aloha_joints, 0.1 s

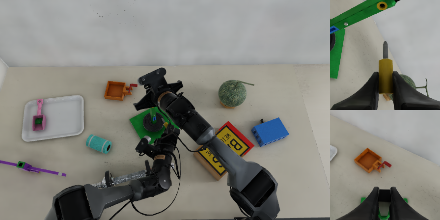R joints 42 105 -104 -12 43 18, 426 29 311, 66 37 -65, 49 -87 1, 12. L joints -67 104 -58 -83 -51 -17, 328 -31 193, 91 -19 -36, 26 -43 87, 14. Camera -2 -7 1046, 43 -1 -90, -2 -100 0
[-1.172, 1.818, -1.004, -1.443, -0.891, -0.297, 0.14, 0.740, 1.841, -1.821, -0.215, 0.752, 0.307, 0.11]

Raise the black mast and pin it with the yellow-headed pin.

[-1.112, 1.816, -0.985, -1.383, -0.857, -0.323, 0.00, 0.741, 1.857, -1.977, -0.186, 0.882, 0.260, 0.00]
